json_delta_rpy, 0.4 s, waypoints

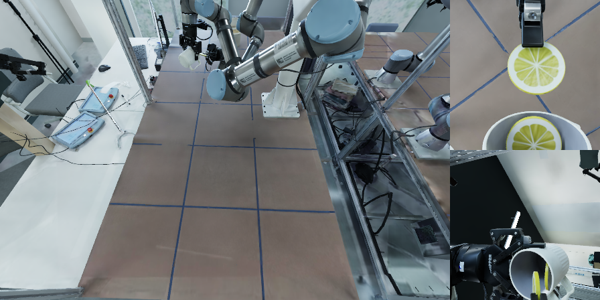R 534 -29 376, 53 73 42, 25 34 -91, 5. L 602 66 411, 9 13 -99, -81 59 0, 81. Camera 378 1118 1024, 2 -56 -83, -100 -3 0

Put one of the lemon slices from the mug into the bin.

{"right": {"position": {"x": -3.8, "y": -6.1, "z": 0.0}, "rotation": {"roll": 0.3, "pitch": 0.5, "yaw": 0.1}, "grip": 0.00}, "left": {"position": {"x": 1.7, "y": 3.0, "z": -0.1}, "rotation": {"roll": -0.3, "pitch": 0.2, "yaw": 0.0}, "grip": 0.76}}
